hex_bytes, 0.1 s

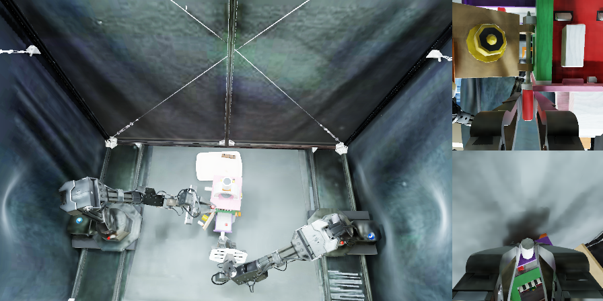R 9 1192 167, -24 71 66, -92 -38 7, 16. L -29 1083 271, 98 17 -10, 10 0 100, 9. Camera 1254, 2 90 44, 100 -2 0

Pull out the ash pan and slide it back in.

7C37FB832800800800FFF800800800800800800FFF
